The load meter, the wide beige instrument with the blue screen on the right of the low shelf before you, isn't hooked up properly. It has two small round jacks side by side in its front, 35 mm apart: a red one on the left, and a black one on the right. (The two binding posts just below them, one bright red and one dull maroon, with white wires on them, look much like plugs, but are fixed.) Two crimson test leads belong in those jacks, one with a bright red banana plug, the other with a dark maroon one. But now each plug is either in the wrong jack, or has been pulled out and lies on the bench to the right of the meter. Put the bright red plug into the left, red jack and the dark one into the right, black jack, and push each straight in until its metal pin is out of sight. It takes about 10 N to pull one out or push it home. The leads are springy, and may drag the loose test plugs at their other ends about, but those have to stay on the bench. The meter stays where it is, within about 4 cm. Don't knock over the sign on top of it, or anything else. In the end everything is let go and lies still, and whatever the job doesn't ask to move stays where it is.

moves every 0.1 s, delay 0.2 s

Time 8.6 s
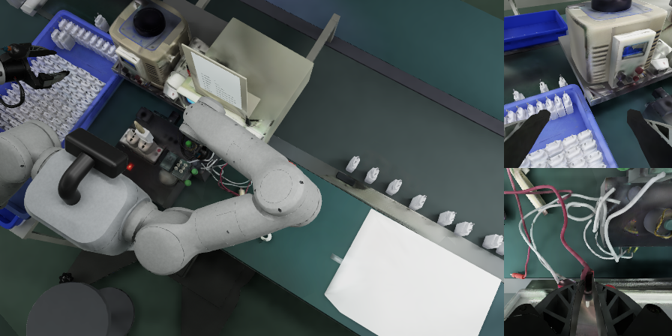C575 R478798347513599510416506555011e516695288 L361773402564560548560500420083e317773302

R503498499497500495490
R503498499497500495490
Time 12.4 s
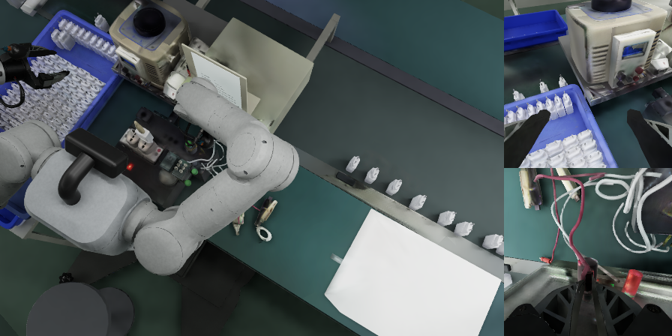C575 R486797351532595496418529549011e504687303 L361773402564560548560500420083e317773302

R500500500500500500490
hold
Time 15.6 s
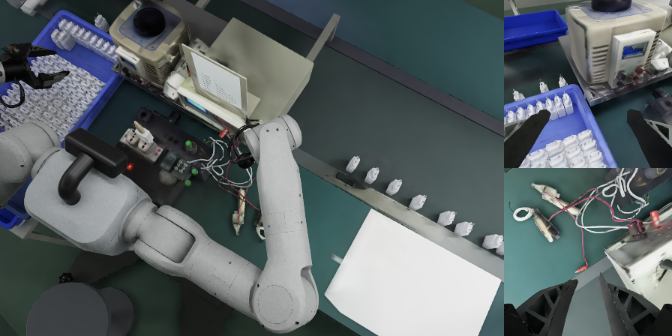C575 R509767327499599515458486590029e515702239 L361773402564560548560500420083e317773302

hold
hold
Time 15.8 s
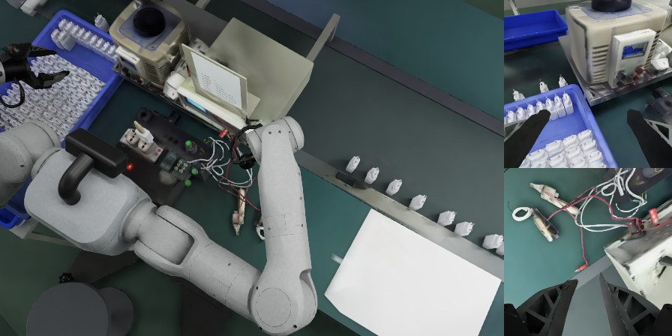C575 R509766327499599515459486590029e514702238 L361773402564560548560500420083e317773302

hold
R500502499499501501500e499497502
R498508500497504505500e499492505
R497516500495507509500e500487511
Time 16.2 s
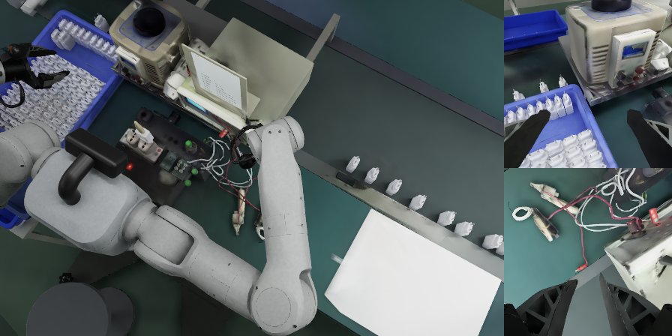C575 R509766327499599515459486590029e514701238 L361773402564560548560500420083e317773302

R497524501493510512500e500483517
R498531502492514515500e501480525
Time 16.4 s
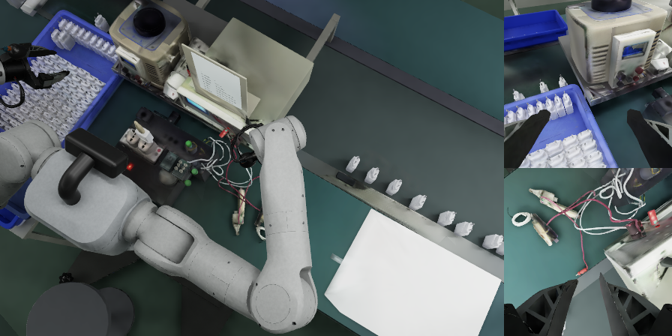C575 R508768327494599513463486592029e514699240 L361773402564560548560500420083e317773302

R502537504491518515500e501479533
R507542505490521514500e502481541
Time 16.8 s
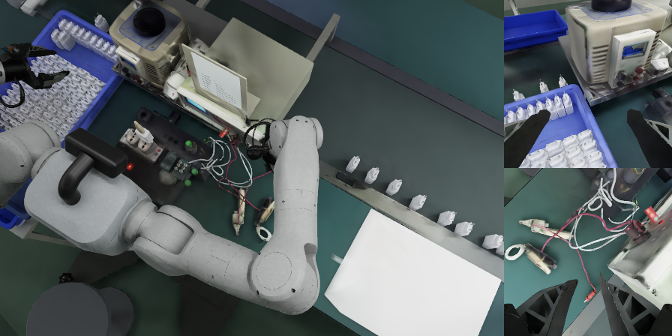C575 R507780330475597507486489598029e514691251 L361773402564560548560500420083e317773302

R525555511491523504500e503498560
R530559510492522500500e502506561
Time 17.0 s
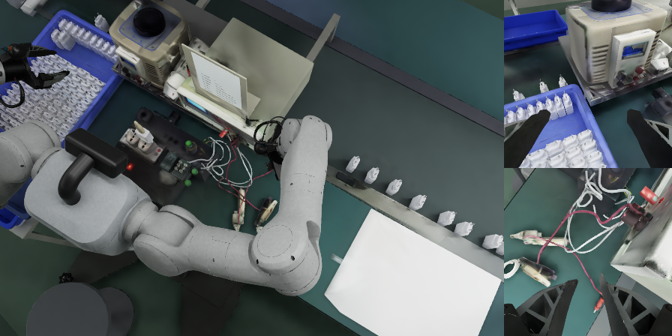C575 R510789333469595506504495600029e514689261 L361773402564560548560500420083e317773302

R532560510494519497500e500513560
R532558509495516494500e498519557
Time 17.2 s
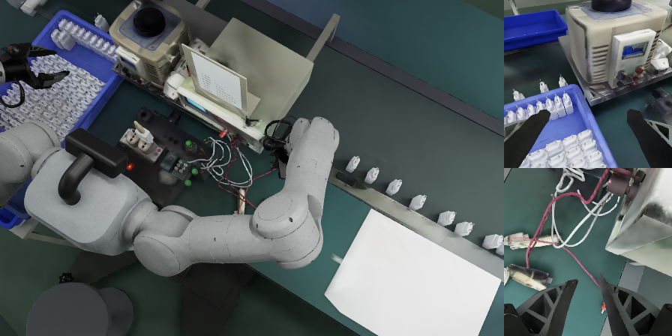C575 R515800336467594507521500598029e515688273 L361773402564560548560500420083e317773302

R528554508495513493500e497523551
R524548508496510493500e496525543
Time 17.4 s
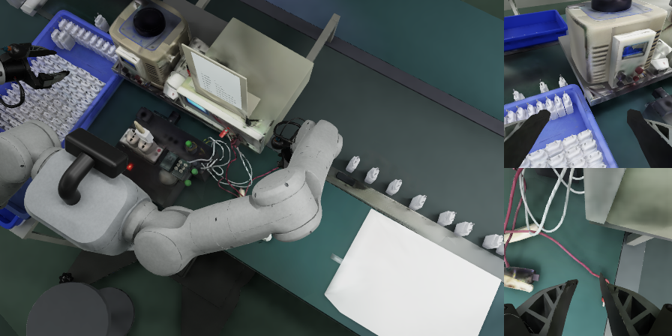C575 R521812340471595509534502594029e515691285 L361773402564560548560500420083e317773302

R519541507498507493500e495524535
R514530504499504495500e495519525
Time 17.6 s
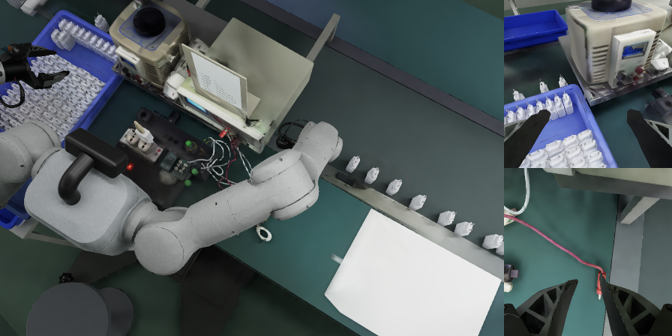C575 R527822342476597509543502590029e514696295 L361773402564560548560500420083e317773302

R508518501499502497500e497512515
R504508500e499505506
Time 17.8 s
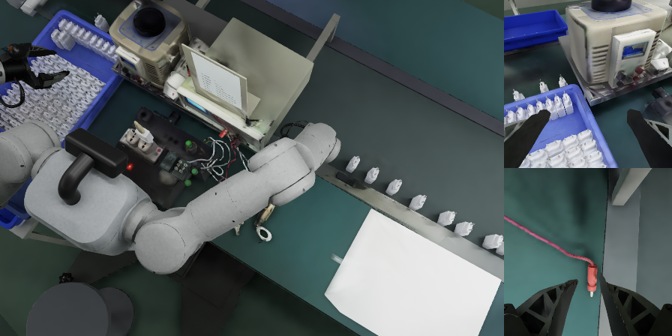C575 R530829344481598510547500588029e513700301 L361773402564560548560500420083e317773302

R501502499
hold
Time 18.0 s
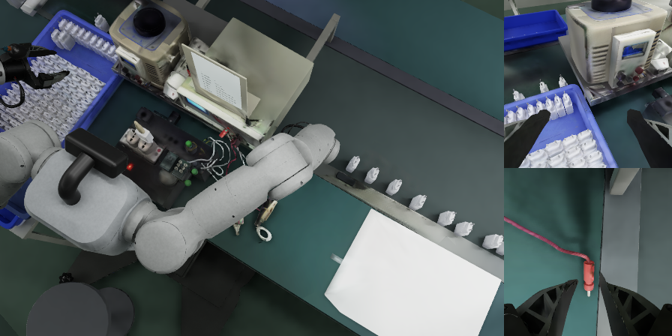C575 R531832344483598509548500588029e512702304 L361773402564560548560500420083e317773302

hold
hold
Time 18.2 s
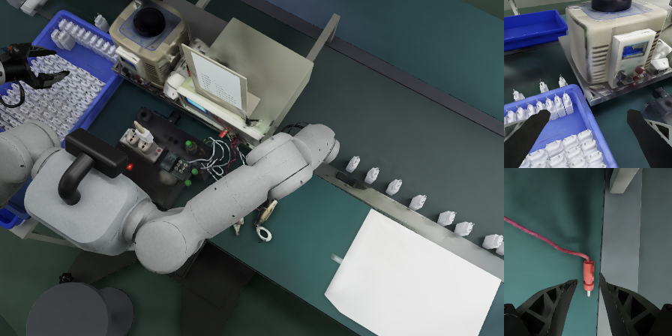C575 R532832344483598509548500588029e512702304 L361773402564560548560500420083e317773302

R499505501
R498509502
R497511502
R497511502
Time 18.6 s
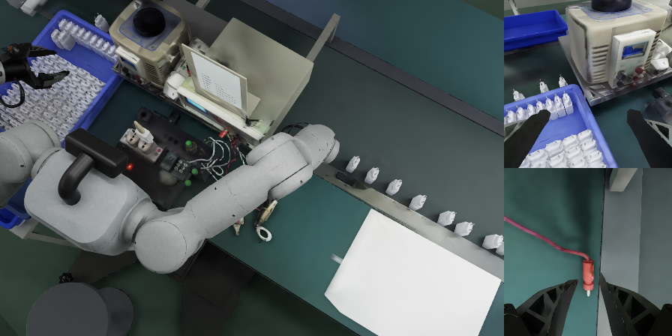C575 R532834344483598509548500588029e512703305 L361773402564560548560500420083e317773302

R497511502
R497510502
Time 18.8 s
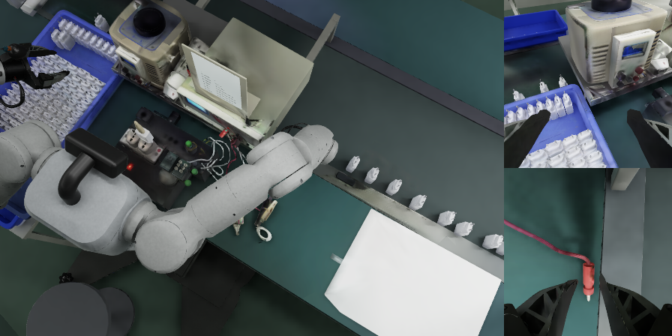C575 R531836344483598509548500588029e513705306 L361773402564560548560500420083e317773302

R498507502
R499505501
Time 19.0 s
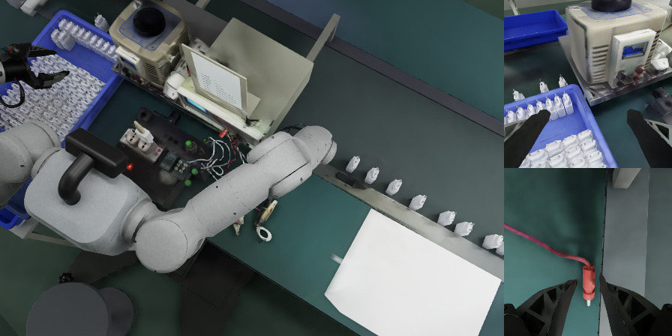C575 R531838345483598509548500588029e513706306 L361773402564560548560500420083e317773302

R499502501500500501471
R499501501500500501471
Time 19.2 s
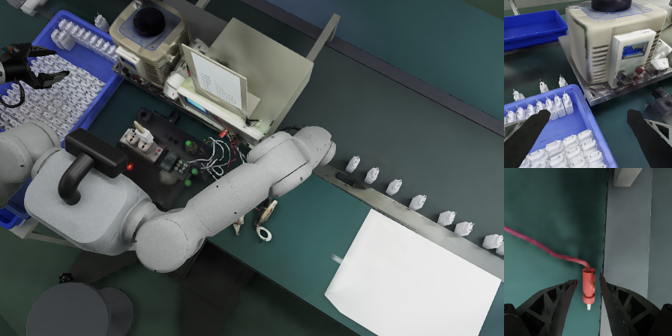C575 R531839345483598509548500588029e513707307 L361773402564560548560500420083e317773302

R499500501500500500484
R499500500500500500489
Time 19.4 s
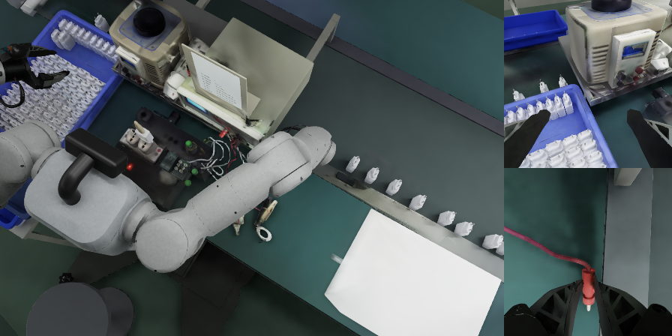C575 R531839345483598509548500588014e513708307 L361773402564560548560500420083e317773302

R499500500500500500489
R499500500500499500489
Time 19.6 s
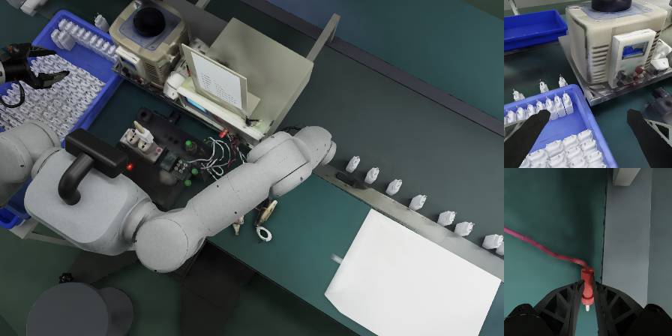C575 R531839345483598509548500588012e513708307 L361773402564560548560500420083e317773302

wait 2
R501489496501497500490
R504477492502493500490
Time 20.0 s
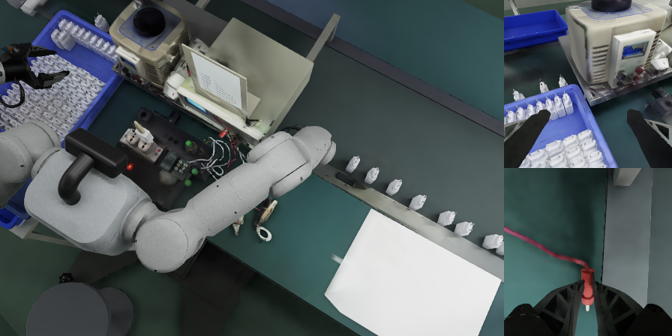C575 R531839345483598509548500588012e513707307 L361773402564560548560500420083e317773302

R507472486504488498490
R506473481505485497490
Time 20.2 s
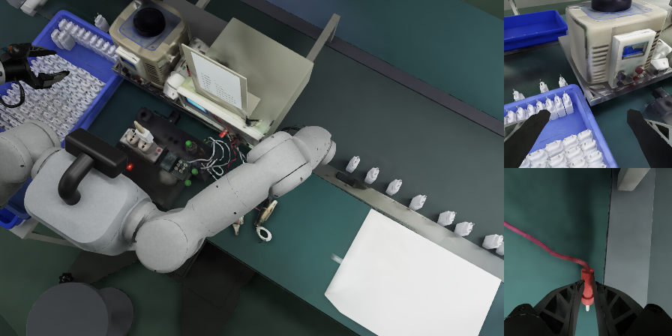C575 R530837344483598509544500590012e513705306 L361773402564560548560500420083e317773302

R501476479505484498490
R499477481505483498490
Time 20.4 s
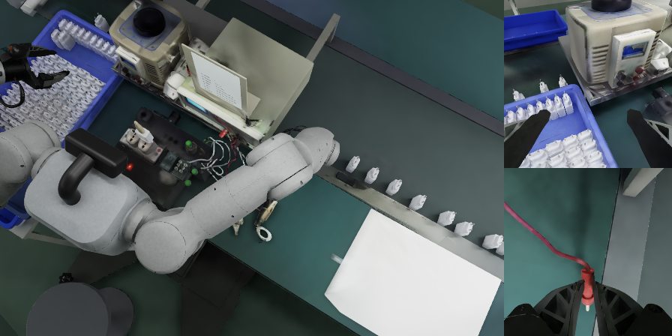C575 R532831341483598511534496594012e512700303 L361773402564560548560500420083e317773302

R494479482504483498490
R492480484504484497490
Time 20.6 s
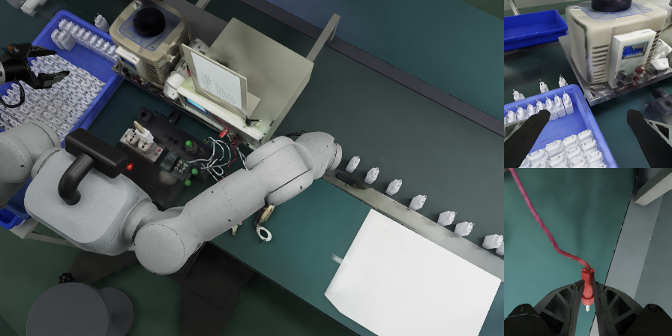C575 R532826337484598512522492597012e511695299 L361773402564560548560500420083e317773302

R488480485504483497490
R485479486503483497490
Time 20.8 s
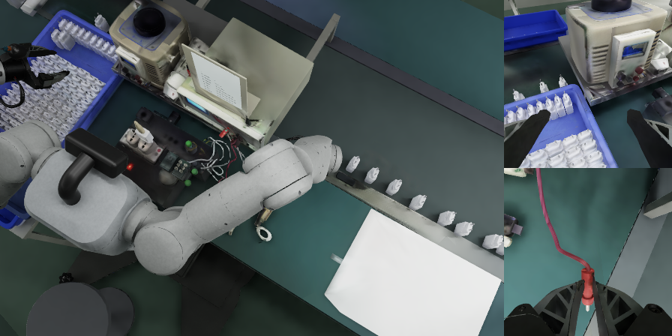C575 R531822334484598513509488599012e510690296 L361773402564560548560500420083e317773302

R481478488503483497490
R479476490503483497490
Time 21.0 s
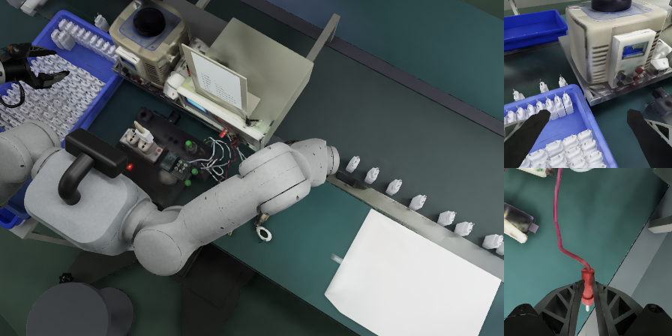C575 R528818331485598513496486599012e508686293 L361773402564560548560500420083e317773302

R477475492503483496490
R476474494503483495490
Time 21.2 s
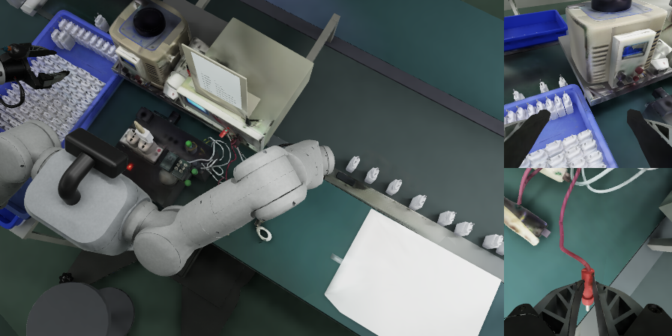C575 R524814329485598514482484597012e506681290 L361773402564560548560500420083e317773302

R474473497503483495490
R473472499503483495490
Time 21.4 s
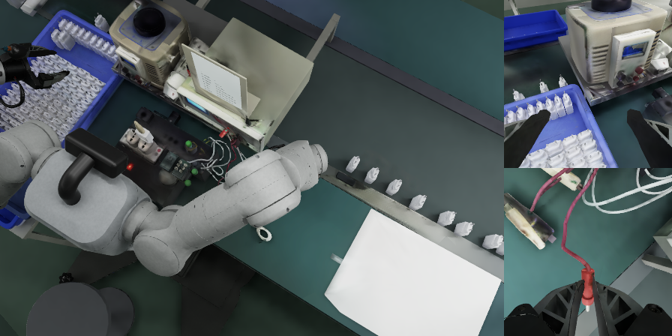C575 R519809327487598514470483594012e502676286 L361773402564560548560500420083e317773302

R472471501503483495490
R472471504503482495490
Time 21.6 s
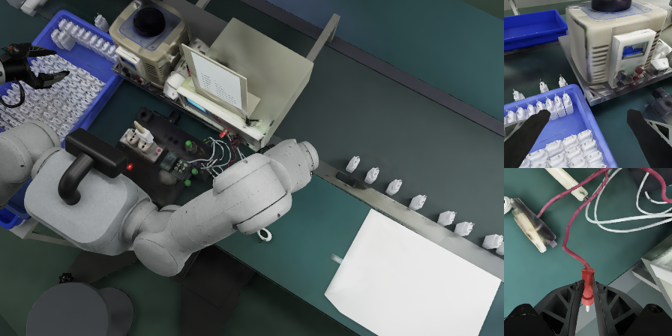C575 R514803327488598514458482589012e497671283 L361773402564560548560500420083e317773302

R473472506503482495490
R474473507503482494490
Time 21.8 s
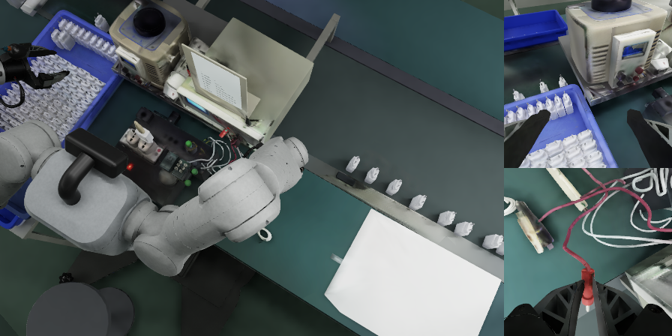C575 R508798327490598515446482582012e492666279 L361773402564560548560500420083e317773302

R476474509503482494490
R478476510503482495490
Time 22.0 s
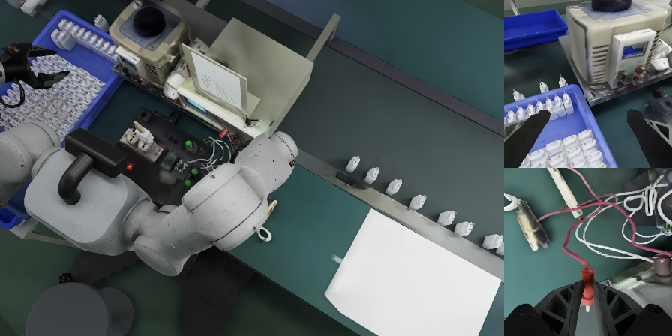C575 R503792328492598515435483574012e487663276 L361773402564560548560500420083e317773302

R484481509502485496490
R488485508502488497490
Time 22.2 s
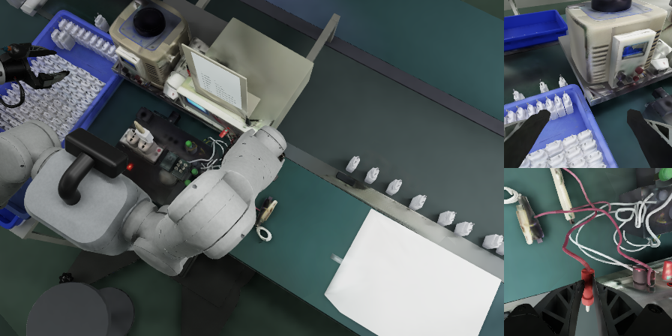C575 R498787330494598516425485565012e482661273 L361773402564560548560500420083e317773302

R494492505501494498490
R498497502
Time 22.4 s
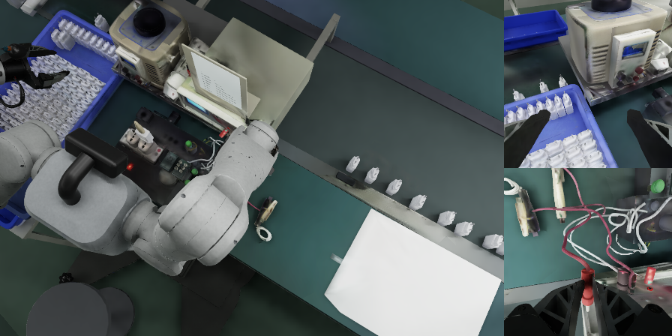C575 R495784331495598517419486557012e480660270 L361773402564560548560500420083e317773302

hold
hold
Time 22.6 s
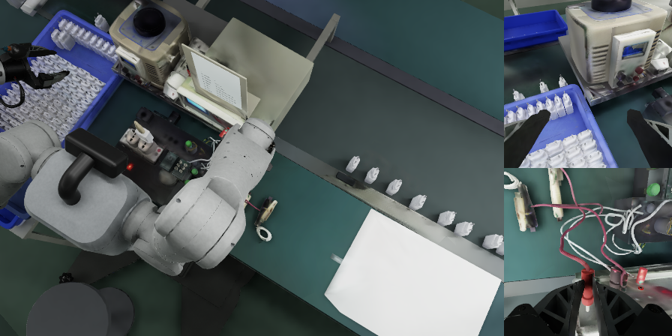C575 R494782332495598518417486554012e479659270 L361773402564560548560500420083e317773302

hold
hold
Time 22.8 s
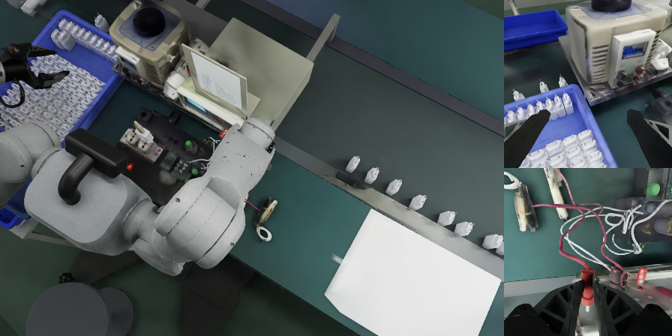C575 R494782332495598518417486554012e479659270 L361773402564560548560500420083e317773302

R497503504e503501504
R488510517501498499490e508504516
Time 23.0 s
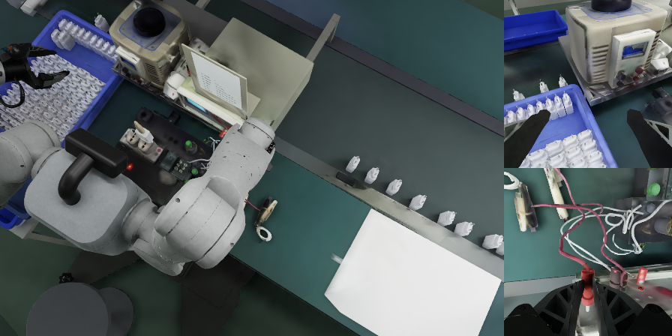C575 R494782332495598518417486554012e479659270 L361773402564560548560500420083e317773302

R475520529e514508531
R462526534e518512541
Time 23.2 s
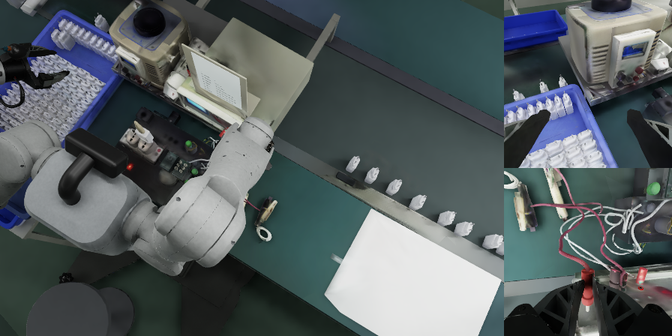C575 R493783334496598518417487554012e480660271 L361773402564560548560500420083e317773302

R455528530e518516543
R456524521498500502490e516516536
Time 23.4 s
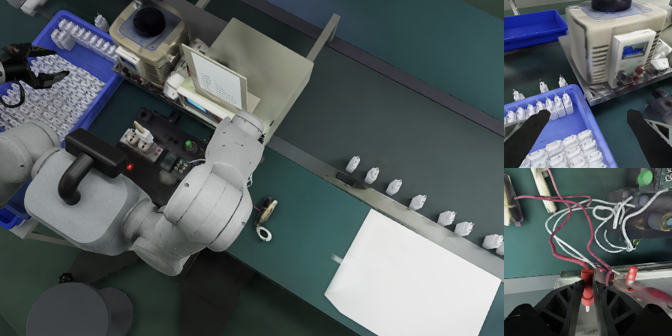C575 R487787340497598519417487554012e482661278 L361773402564560548560500420083e317773302

R468516511498501503490e511512524
R486506505e505506510
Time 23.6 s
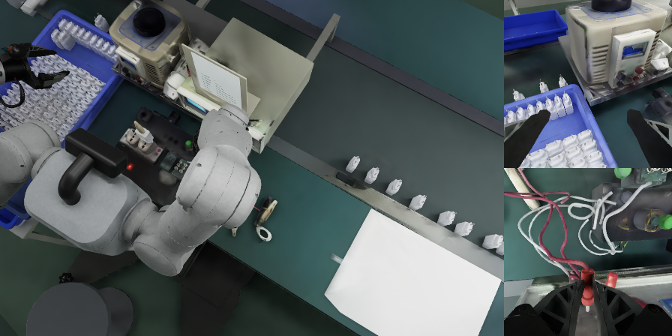C575 R479793346496598518417487554012e486664286 L361773402564560548560500420083e317773302

R497501502
hold
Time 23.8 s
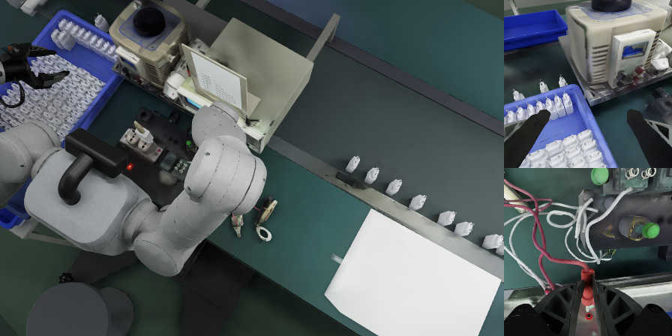C575 R473795347495598517417486554012e488666290 L361773402564560548560500420083e317773302

hold
hold
